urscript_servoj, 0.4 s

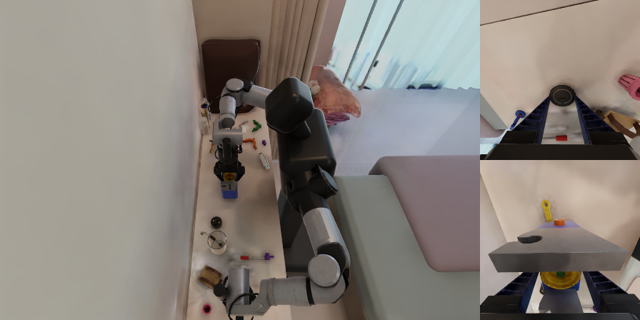R joints -96 -44 72 -113 -92 84 91, 289 -16 85, 0 0 -100, -100 -1 0, 78. L joints 37 97 23 -102 99 68 3, 233 503 20, -1 0 -100, 100 -7 -1, 54. Camera 231 654 1118, 1 -61 -79, -100 -1 0
servoj([-1.6787, -0.7660, 1.2520, -1.9736, -1.6106, 1.4623, 1.5910]) # right
rq_move(62) # right
servoj([0.6495, 1.6865, 0.4001, -1.7749, 1.7249, 1.1828, 0.0462]) # left
rq_move(122) # left

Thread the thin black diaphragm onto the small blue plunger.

servoj([-1.7738, -0.7974, 1.1643, -1.9569, -1.7447, 1.5459, 1.5848]) # right
rq_move(11) # right
servoj([0.7923, 1.4443, 0.7865, -1.9874, 1.6123, 1.4786, 0.5890]) # left
rq_move(223) # left
